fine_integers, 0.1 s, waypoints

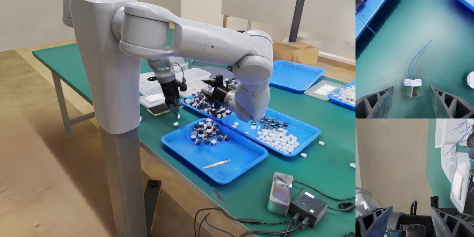R 385 -18 160, 0 100 0, 0 0 -100, 38. L 299 58 28, 16 -21 -96, -78 -63 0, 38. Camera -391 -798 651, 55 66 -51, 77 -63 0
38495,-1789,15969,-15750,-26,-33,3768,29918,5761,2810,27117,-12877,3630,3752

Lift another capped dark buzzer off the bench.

38521,-1834,15980,-15798,-12,-35,3780,29999,5560,1794,27117,-12874,3590,3798
